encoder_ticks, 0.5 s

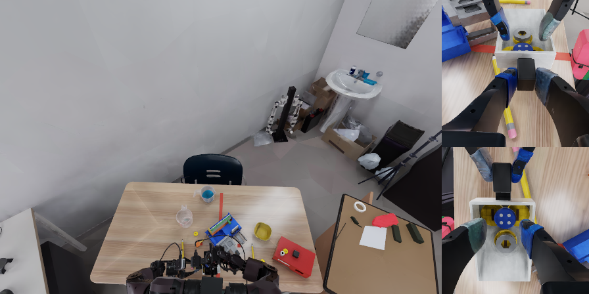R joints 30 14 -73 94 29 27 -62, 165 58 79, -4 30 -95, 99 15 1, 31. L joints -19 -44 71 50 3 -27 -68, 159 102 68, 13 -96 -25, -99 -13 0, 16. Camera -66 -15 1238, 67 3 -74, 5 -100 1
2388,2212,1215,3120,2384,2359,1339,31,1830,1546,2859,2615,2087,1741,1277,16

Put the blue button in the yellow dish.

2381,2192,1206,3078,2362,2361,1363,0,1830,1545,2858,2615,2088,1741,1283,0
